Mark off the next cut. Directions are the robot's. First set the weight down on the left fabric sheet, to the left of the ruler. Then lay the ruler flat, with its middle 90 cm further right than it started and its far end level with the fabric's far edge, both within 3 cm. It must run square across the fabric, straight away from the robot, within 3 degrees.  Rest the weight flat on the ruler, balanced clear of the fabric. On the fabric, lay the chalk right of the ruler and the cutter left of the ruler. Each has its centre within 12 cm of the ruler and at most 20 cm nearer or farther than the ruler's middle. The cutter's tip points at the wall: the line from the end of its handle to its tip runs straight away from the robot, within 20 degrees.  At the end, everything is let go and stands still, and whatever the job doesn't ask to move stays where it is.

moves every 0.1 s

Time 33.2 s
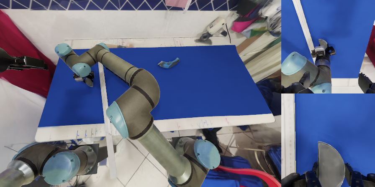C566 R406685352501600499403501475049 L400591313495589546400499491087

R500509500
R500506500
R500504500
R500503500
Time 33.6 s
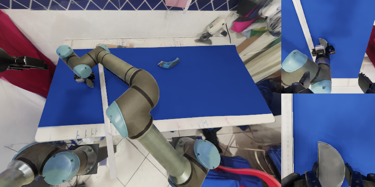C566 R406687352501600499403501475049 L400591313495589546400499491087

R500501500500500500519
R500500500500500500519
R500500500500500500519
R500500500500500500512
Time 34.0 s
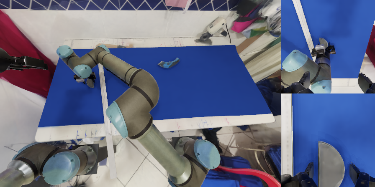C566 R406687352501600499403501475068 L400591313495589546400499491087

R500487500
R500475500
R506464494500500501486
R511463488500500501486
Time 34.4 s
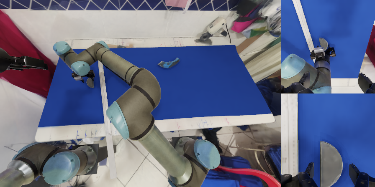C566 R407679351501600499403500475060 L400591313495589546400499491087

R510476489500500500488
R504489496
hold
hold
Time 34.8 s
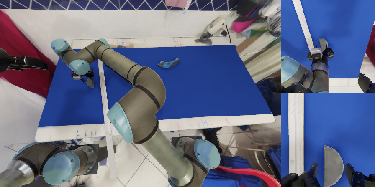C566 R409675349501600499403501475054 L400591313495589546400499491087

hold
R502501498
R507503493
R514506485
R522507477
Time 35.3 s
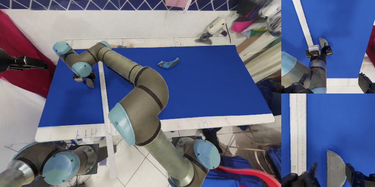C566 R412677345501600499403501475054 L400591313495589546400499491087

R529511469
R535512463
R540514459
R543514457
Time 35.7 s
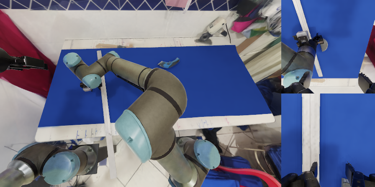C566 R426682332501600499403501475054 L400591313495589546400499491087

R543513457
R539511461
R532509468
R520505480
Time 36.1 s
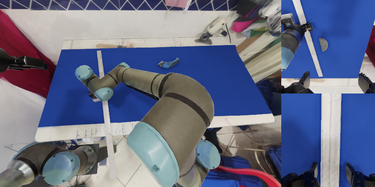C566 R439687318501600499403501475054 L400591313495589546400499491087

R509501491
R502499498
hold
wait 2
R500500500500500501495
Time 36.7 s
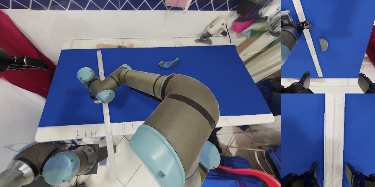C566 R441687317501600499403501475054 L400591313495589546400499491087

R499501500500500501495
R499502500500500500495
R499503501
R499504501
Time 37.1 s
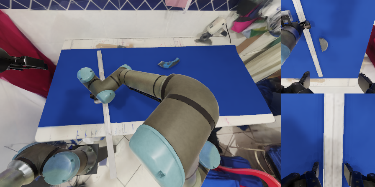C566 R440687317501600499403500475049 L400591313495589546400499491087

R499504500
R499503500
R499503500
R498504500
R498504500500501500500
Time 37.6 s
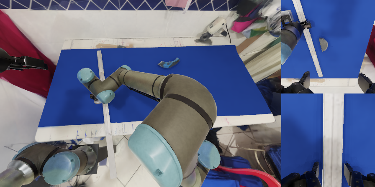C566 R440688317501600499403500475049 L400591313495589546400499491087

R499504500
R500503500
R500504499
R500503500
